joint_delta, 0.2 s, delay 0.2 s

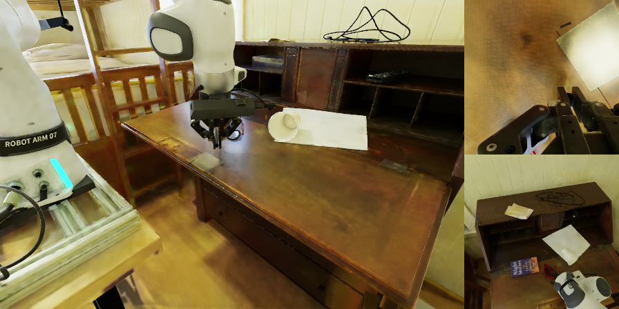R joints -29 5 -2 -154 39 157 -119, 342 -199 19, 12 18 -98, -79 61 1, 12. Camera -37 -623 299, 63 61 -49, 68 -73 -3

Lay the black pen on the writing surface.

R499519512498546522463488
